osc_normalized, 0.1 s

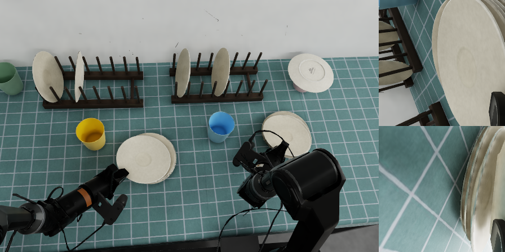R 299 -359 64, 64 -56 -53, 41 -35 85, 3. L 247 83 71, 55 -61 -57, -37 43 -82, 4. Camera -1 -6 910, 42 -11 -90, -7 -99 9

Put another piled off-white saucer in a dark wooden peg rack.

[-0.005, 0.005, 0.045, 0.000, 0.000, 0.000, 1.00, -0.011, 0.008, 0.055, 0.006, 0.007, 0.001, 1.00]
